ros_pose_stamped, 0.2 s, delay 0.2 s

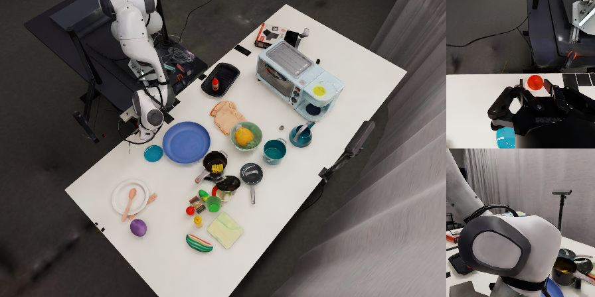R 290 -307 68, -58 0 -82, 0 100 0, 58. Camera 1142 -617 1380, -30 34 -89, 74 67 0
pose: {position: {x: 0.2905, y: -0.3071, z: 0.0682}, orientation: {x: -0.002, y: -0.953, z: 0.000, w: 0.302}}
gripper: {position: 0.0577}

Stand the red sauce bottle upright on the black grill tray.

pose: {position: {x: 0.2904, y: -0.3071, z: 0.0695}, orientation: {x: -0.001, y: -0.953, z: 0.000, w: 0.302}}
gripper: {position: 0.0579}
